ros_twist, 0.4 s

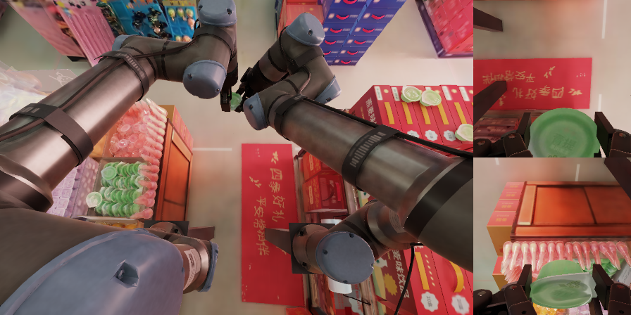R 470 6 430, -1 50 -87, -100 -1 0, 59. L 470 42 433, 0 0 -100, 100 1 0, 62. Camera 74 -6 1017, 32 2 -95, 2 -100 -2

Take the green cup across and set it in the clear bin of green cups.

right_twist: {linear: {x: -0.003, y: 0.000, z: 0.003}, angular: {x: 0.00, y: 0.00, z: 0.00}}
right_gripper: {position: 0.088}
left_twist: {linear: {x: 0.000, y: 0.000, z: 0.000}, angular: {x: 0.00, y: 0.00, z: 0.00}}
left_gripper: {position: 0.046}
